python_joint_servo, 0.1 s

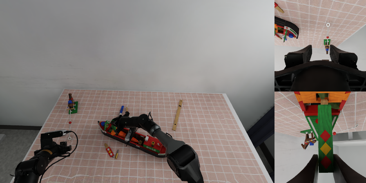R joints 34 125 -98 69 33 94, 433 120 146, 30 81 -51, -93 35 1, 18. L joints 14 51 -42 -5 42 4, 254 342 219, 68 12 -73, -18 98 0, 42. Camera -43 -37 890, 70 2 -71, 3 -100 0
right.servo_j([0.587, 2.185, -1.708, 1.204, 0.581, 1.639])
right.gripper.move(0.018)
left.servo_j([0.251, 0.886, -0.728, -0.084, 0.727, 0.075])
left.gripper.move(0.042)

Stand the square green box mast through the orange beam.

right.servo_j([0.586, 2.189, -1.704, 1.218, 0.580, 1.623])
right.gripper.move(0.000)
left.gripper.move(0.043)
